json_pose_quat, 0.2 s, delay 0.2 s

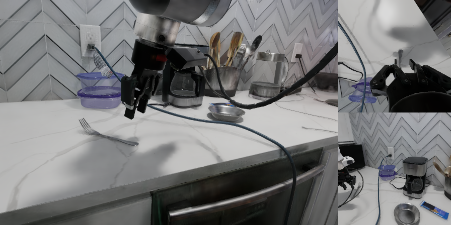R 502 125 91, 21 13 -97, -53 85 0, 44. Camera 52 334 250, 79 -53 -31, -54 -84 6
{"arm": {"position": [0.502, 0.125, 0.091], "rotation": [0.122, -0.275, 0.953, 0.033], "gripper": 0.044}}

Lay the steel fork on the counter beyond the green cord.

{"arm": {"position": [0.498, 0.121, 0.091], "rotation": [0.111, -0.278, 0.954, 0.033]}}
